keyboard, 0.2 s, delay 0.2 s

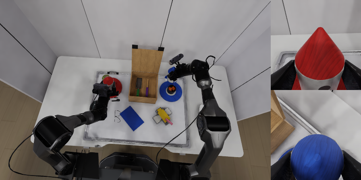R 233 741 434, -27 89 37, 80 -1 61, 60. L -146 768 379, 9 34 94, 100 0 -10, 62. Camera 876, 1 92 40, 100 -1 0

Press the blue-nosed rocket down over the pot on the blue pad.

R> f11 s3 q1 x11 L> x12
